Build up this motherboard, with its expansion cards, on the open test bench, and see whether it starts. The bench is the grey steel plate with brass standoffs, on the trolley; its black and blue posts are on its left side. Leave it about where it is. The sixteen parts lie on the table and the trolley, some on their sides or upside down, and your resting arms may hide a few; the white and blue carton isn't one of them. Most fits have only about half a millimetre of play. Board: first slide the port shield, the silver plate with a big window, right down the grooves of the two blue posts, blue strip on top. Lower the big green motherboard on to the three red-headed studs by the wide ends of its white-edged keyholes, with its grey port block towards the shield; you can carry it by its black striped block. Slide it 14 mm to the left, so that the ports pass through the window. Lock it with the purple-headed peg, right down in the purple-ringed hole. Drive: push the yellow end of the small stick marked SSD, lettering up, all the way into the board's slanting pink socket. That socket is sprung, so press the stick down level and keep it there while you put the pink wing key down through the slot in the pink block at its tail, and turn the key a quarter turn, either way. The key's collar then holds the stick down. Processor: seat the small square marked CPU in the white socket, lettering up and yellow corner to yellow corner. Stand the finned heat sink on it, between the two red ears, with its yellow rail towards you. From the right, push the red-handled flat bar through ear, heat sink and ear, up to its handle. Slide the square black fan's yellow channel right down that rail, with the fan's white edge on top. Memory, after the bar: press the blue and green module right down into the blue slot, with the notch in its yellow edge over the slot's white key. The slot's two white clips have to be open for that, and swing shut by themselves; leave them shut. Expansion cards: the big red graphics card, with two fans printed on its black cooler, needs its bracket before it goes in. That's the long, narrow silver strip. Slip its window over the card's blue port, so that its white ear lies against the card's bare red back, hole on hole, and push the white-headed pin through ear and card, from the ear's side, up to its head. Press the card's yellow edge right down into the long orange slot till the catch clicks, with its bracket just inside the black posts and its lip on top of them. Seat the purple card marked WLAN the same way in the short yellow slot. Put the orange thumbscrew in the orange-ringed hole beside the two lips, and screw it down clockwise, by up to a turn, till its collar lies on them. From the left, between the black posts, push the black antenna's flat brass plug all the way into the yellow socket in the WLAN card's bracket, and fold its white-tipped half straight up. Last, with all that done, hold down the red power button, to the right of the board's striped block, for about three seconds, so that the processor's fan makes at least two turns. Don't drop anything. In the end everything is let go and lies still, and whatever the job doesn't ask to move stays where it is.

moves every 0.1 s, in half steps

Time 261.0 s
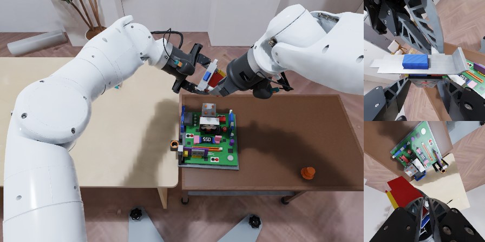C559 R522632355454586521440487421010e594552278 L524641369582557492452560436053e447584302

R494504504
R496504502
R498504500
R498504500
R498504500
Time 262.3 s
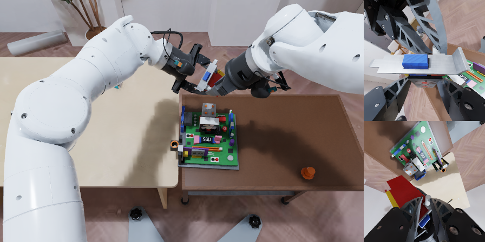C559 R521632355453586520440486422019e593552278 L524642369582557492452559436053e447584302

R517470491
R529454488504498500500 Le496514500
R535450486508498497500 Le496516500
R548464473512496495500 L500500500492494497490
R558476462514494495500 L498502498486490499490
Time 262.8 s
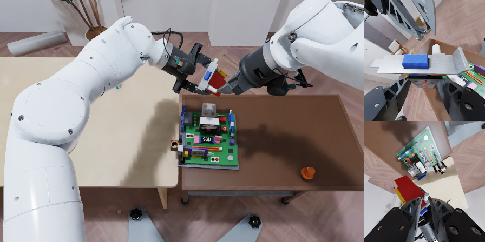C559 R529624351454586524442491419019e599549271 L524641369582556491454558432053e446585301

R552484464512496495500 L498502498488490499490
R531504480512496495511 L500498494484486497490
R515524489514494495511 L499496492476480498490
R500534496506496498506 L499492492472476498490
R488534503 L499490492472476496490
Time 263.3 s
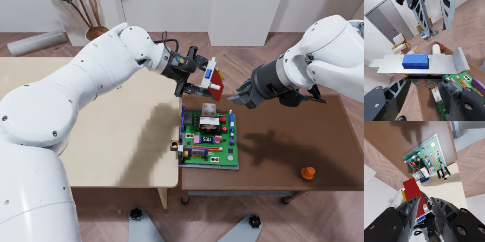C559 R534628348456585530444501417029e606549266 L524641367585553495469542415053e442584300

R490524505 L499492490472478494490
R496510500 L499492490472478494490
L501492490470478496490
L501490488470480496490e471514490
L501488490472480494490e471518488
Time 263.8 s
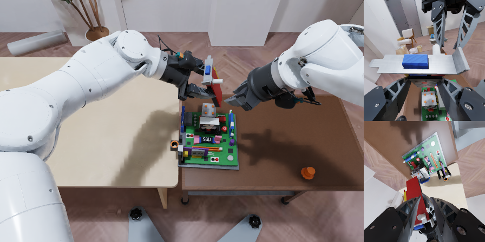C559 R533630348456585529444500417029e605550267 L524640365588548499490517402053e435585298

L501490490469480492490
L501494488469480492490
L501492490469480492490
L499494488469482492490
L501492488469482492490
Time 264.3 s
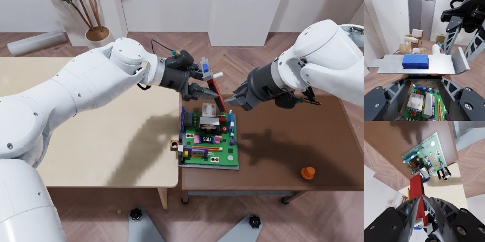C559 R533630348456585529444500417029e605550267 L524639363591542504510487401053e430587295

L501492488469482492490
L501490488469484492490
L501490488469484490490
L501490490469484490490
L501492488467484490490
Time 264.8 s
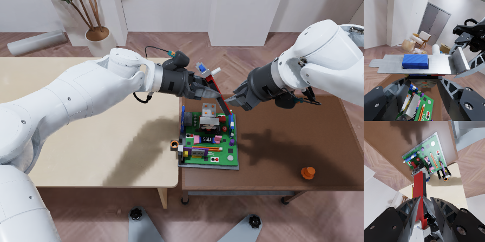C559 R533630348456585529444500417029e605550267 L524639361593536508525457413053e425589292

L501490488469484490490e477524486
L499490488469486490490e477526484
L501488488469486488490
L501488488469486488490
L501488486469488488490
